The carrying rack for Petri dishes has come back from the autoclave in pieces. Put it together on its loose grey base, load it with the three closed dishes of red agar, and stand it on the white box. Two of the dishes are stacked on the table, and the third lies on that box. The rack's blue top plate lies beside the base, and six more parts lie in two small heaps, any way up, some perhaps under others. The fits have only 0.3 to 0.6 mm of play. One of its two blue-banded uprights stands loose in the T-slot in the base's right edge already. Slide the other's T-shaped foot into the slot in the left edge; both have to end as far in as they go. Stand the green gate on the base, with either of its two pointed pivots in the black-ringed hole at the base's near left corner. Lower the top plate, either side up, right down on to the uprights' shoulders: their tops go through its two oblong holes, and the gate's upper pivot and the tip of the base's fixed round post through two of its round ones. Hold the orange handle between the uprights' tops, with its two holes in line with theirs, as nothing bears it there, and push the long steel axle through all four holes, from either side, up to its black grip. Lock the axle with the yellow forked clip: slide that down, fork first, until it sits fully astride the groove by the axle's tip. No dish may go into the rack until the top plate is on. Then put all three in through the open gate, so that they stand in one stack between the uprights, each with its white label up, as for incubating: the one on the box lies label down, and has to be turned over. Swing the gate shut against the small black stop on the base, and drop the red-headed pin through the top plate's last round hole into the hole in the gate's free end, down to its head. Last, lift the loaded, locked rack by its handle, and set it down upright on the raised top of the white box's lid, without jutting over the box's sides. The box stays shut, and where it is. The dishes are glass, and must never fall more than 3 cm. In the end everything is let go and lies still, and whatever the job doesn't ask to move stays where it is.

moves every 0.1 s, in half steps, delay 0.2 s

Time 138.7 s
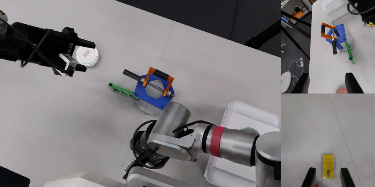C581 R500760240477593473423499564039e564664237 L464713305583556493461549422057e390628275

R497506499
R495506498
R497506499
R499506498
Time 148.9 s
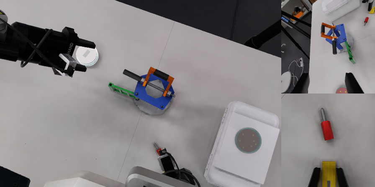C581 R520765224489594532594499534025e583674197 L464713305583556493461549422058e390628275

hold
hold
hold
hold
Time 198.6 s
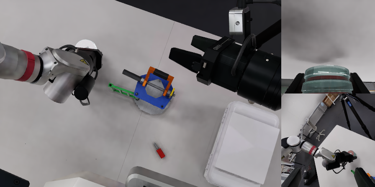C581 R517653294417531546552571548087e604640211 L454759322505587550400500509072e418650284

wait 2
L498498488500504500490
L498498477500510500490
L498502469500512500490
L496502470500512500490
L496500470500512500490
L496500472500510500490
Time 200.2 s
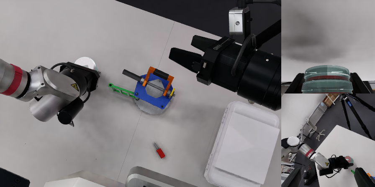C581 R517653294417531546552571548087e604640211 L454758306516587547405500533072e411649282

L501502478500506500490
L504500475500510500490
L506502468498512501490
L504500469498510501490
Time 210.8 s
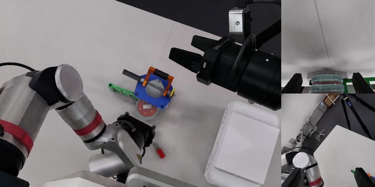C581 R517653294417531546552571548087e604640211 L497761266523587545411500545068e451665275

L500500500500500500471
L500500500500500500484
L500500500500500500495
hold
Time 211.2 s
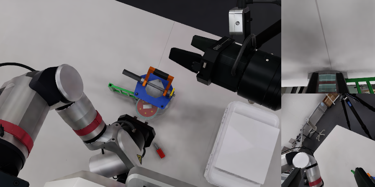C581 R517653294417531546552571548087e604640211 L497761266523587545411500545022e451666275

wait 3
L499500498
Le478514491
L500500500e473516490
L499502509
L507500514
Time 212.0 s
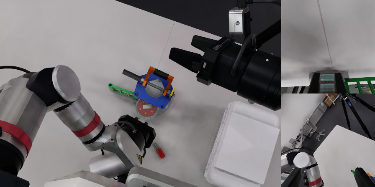C581 R517653294417531546552571548087e604640211 L497761266523587544411500545021e449666274

L508500516
L509498518
L509498520
L511498524
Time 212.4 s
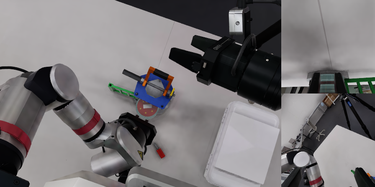C581 R517653294417531546552571548087e604640211 L498761268523587544411500545021e449666275

L510500522
L508500523
L507498521
L506498517
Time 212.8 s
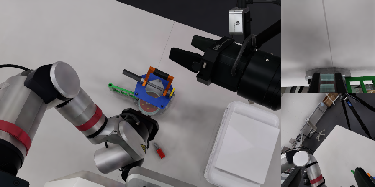C581 R517653294417531546552571548087e604640211 L500761272523587544411500545021e450665276

L505500515502498499500
L505500515504498499500
L507500514
L508500510504502499500
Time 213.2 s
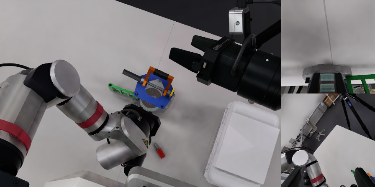C581 R517653294417531546552571548087e604640211 L501761275522586546410500544021e450664276

L508498510
L505498509
L505500509
L505500509504500499500
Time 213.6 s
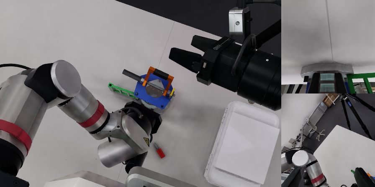C581 R517653294417531546552571548087e604640211 L502761277523585547410500544021e451664276

L505498509
L505500507
L503500509502502499500
L505500509
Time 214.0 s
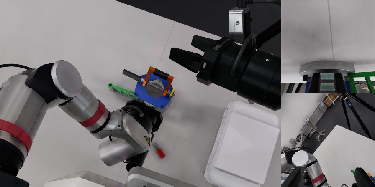C581 R517653294417531546552571548087e604640211 L503761278523585548410500544021e451664276

L505500509504502499500
L503500509
L503500508
L502500506502500499500
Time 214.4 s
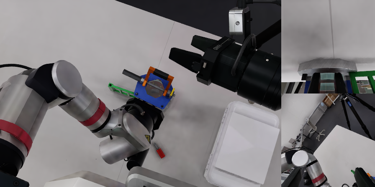C581 R517653294417531546552571548087e604640211 L504761280525584549410500544021e451664276

L502500506
hold
hold
hold
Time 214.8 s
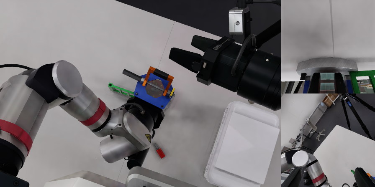C581 R517653294417531546552571548087e604640211 L504761281525583550410500544021e451664276

L483474476493498505485
L462450454486496507485
L451436471481486507494
L445432500481478507500
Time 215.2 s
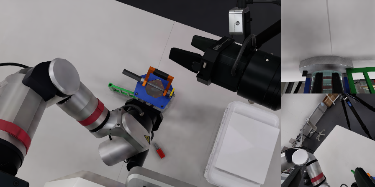C581 R517653294417531546552571548087e604640211 L501756275522586545410500543004e448661279

L447432525483474506500
L447436536483474506500
L462458537491484503500e471442532
L478480529496494499500e486458520
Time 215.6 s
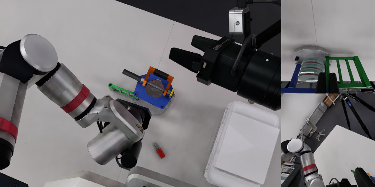C581 R517653294417531546552571548087e604640211 L489742277509593535403500525003e440652286

L483490523496498501500
L483492525494498502500
L485492524496498501500
L484490527496496501500
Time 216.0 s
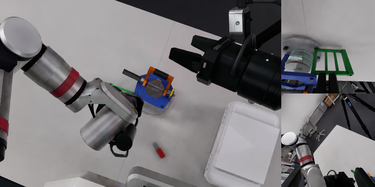C581 R517653294417531546552571548087e604640211 L485740282507595532402500522003e436644290

L486492522
L490496525498498501500
L490500525e496478506
L489500529497500499500e496474508
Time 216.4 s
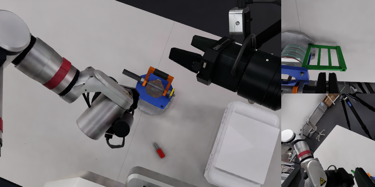C581 R517653294417531546552571548087e604640211 L482738287505595529402499520003e433640291

L485502531
L485502531498500501500
L486502526
L488502526498500501500
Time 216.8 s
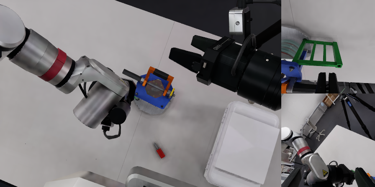C581 R517653294417531546552571548087e604640211 L480739292506596527402500520003e432636292

L490512519
L493520515
L493526511
L494528508498502501500
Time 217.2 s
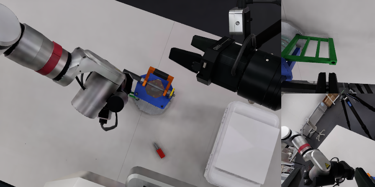C581 R517653294417531546552571548087e604640211 L478741297505596527402500519003e431635292

L494528508
L495526510498502501500
L495516493
L496504478
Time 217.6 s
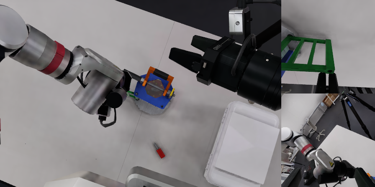C581 R517653294417531546552571548087e604640211 L477747299505597526402500519003e433637292

L499502466500504500500
L499502466
L499502466
L499502473500504500500
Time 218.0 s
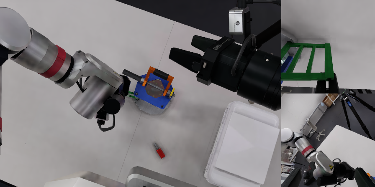C581 R517653294417531546552571548087e604640211 L476747294505596526402500520003e433638292

L506502475
L507502472502504499500e493522492
L510502469e490524491
L508502474499504498500
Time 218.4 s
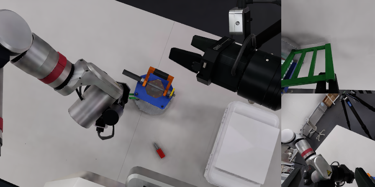C581 R517653294417531546552571548087e604640211 L476747289505596527402499522003e433640291

L513500476
L512500474502504499500
L515502469
L512502474500504500500
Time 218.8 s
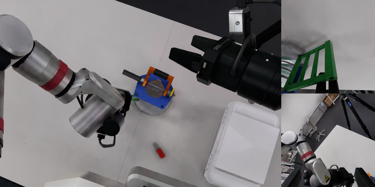C581 R517653294417531546552571548087e604640211 L478747284506596528403500524003e434643290

L513502476501504497500
L517502475501504497500
L517504471500504500500
L515502478e503522490
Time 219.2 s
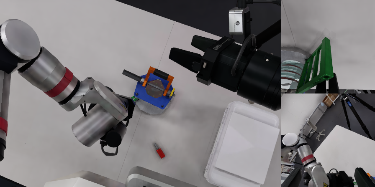C581 R517653294417531546552571548087e604640211 L480748279507595529403500525003e436646289

L519504481502504499500e502524489
L523506481504504499500
L527504480503504497500
L524504483503504497500
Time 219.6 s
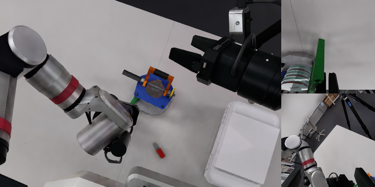C581 R517653294417531546552571548087e604640211 L484749275508595531404499527003e438650287

L524506483504504499500
L526506484506504498500
L526506484506504498500
L525506487506504498500
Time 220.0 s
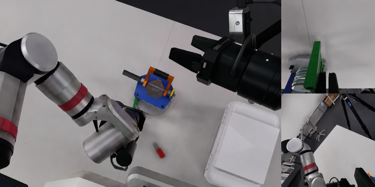C581 R517653294417531546552571548087e604640211 L489749272510594534404500530003e443654285

L526506489506504498500
L526506489
L520504491504504499500
L522504496
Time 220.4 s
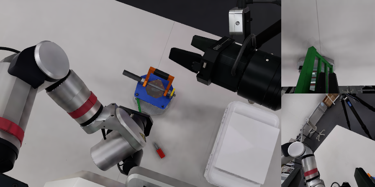C581 R517653294417531546552571548087e604640211 L494751270512592537405500531003e447657282

L521506499504502499500
L523504500
L521502499502502499500
L519502500502504499500
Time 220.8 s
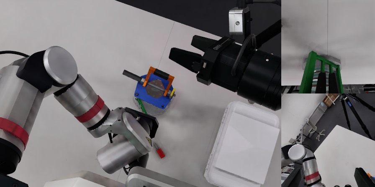C581 R517653294417531546552571548087e604640211 L498752270513591539406500533003e451658281

L517502500
L511500500
L511500500501502497500
L512500504
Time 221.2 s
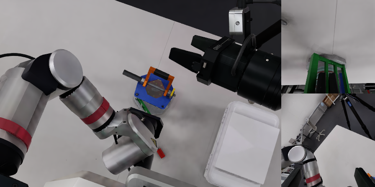C581 R517653294417531546552571548087e604640211 L501752270514591540406499534003e453659280

L512500504
L510500503502500499500
L511500502
L510500503502502499500
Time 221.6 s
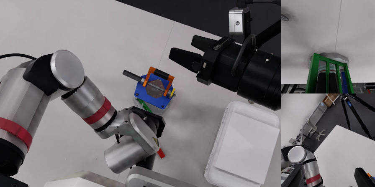C581 R517653294417531546552571548087e604640211 L503752271515590541406500534003e454659279

L510500503
L510500503
L510500503
L511498502502502499500
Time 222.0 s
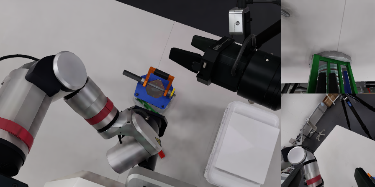C581 R517653294417531546552571548087e604640211 L504752272515590542406500535003e455659279

L511498502
L510500503
L510500503
L510500503501502497500
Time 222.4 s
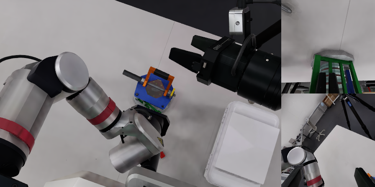C581 R517653294417531546552571548087e604640211 L506752273516589543406500535003e456659279

L507500502
hold
hold
hold
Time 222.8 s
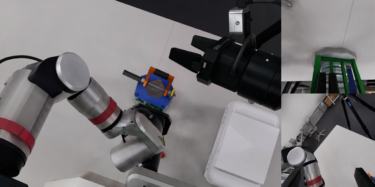C581 R517653294417531546552571548087e604640211 L507752273517589543407500536003e456659278

hold
hold
hold
L503498501
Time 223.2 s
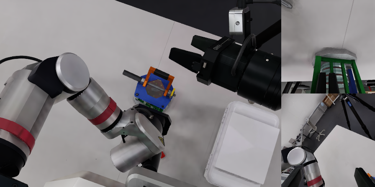C581 R517653294417531546552571548087e604640211 L507752273517589543407500536003e456659278

L503498503
L502500506
L503500508
L503498508
L501498508
L501500508
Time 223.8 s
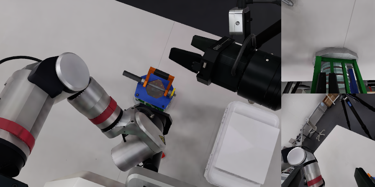C581 R517653294417531546552571548087e604640211 L508752274517589543407501536003e456659278

L501500508
L501500508
L501500508e510490503
L501498508e511490502
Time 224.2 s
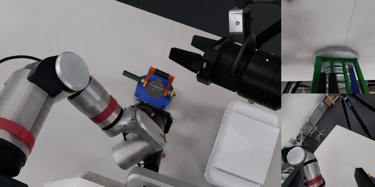C581 R517653294417531546552571548087e604640211 L508752275517589543407501537003e456658279

L502498506
L502500506
L501500508
L500500500
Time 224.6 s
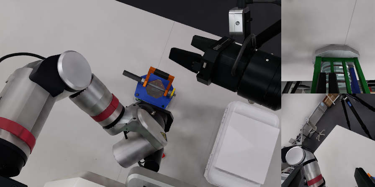C581 R517653294417531546552571548087e604640211 L509752275517589542407501536003e457658279

hold
hold
hold
hold
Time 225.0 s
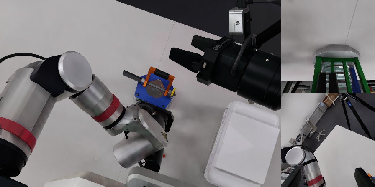C581 R517653294417531546552571548087e604640211 L509752275517589543407501536003e457657279

L483474481498500501527
L464446460498500501527
L450434479499500498516
L441434508
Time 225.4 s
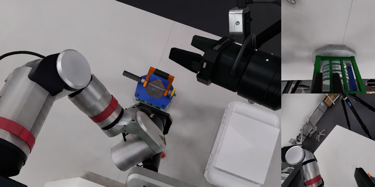C581 R517653294417531546552571548087e604640211 L505747271517589542407500536027e455655281

L430442529
L427448534
L447466529
L469480520
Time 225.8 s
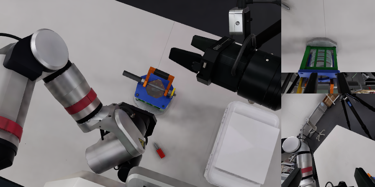C581 R517653294417531546552571548087e604640211 L492734274518589542407502536030e445648288

L477486512e463492504
L475486513e461492503
L475486513
L478486514
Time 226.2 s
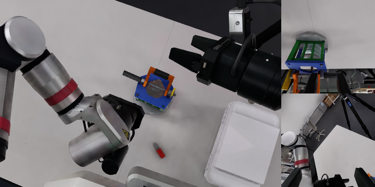C581 R517653294417531546552571548087e604640211 L486731277518589542407501536030e437643290

L481488511
L478488510
L477486512
L476486515
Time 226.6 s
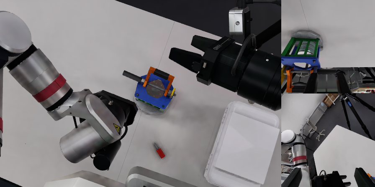C581 R517653294417531546552571548087e604640211 L482728279518589542407502536030e432640291

L476486515
L477488512e465488498
L479488512e465490498
L480488509
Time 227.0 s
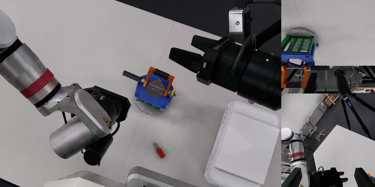C581 R517653294417531546552571548087e604640211 L478726282518589543407501536030e426636292

L487492507
L489494506
L487492507
L486492509
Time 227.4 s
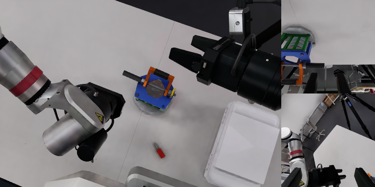C581 R517653294417531546552571548087e604640211 L475724284518589542407502536030e422634291

L486492507
L487492507
L489494506
L489494506
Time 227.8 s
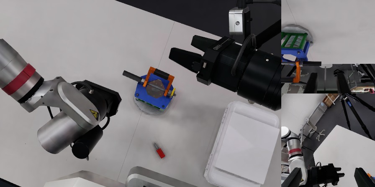C581 R517653294417531546552571548087e604640211 L473723285518589542407501536030e419632291

L489494506
L491494505
L492496503
L492496503
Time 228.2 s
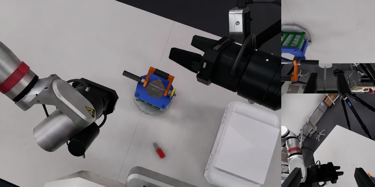C581 R517653294417531546552571548087e604640211 L471722286518589542407501536030e417630291

L493496505
L491494505
L491494503e483498495
L492496503
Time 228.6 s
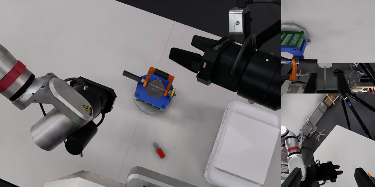C581 R517653294417531546552571548087e604640211 L470721287518589542407501536030e415629290

L492496503
L493496505
L493496505
L495496504
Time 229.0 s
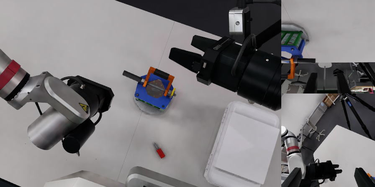C581 R517653294417531546552571548087e604640211 L468720287518589542407501536030e413628290

L496498501
hold
hold
hold
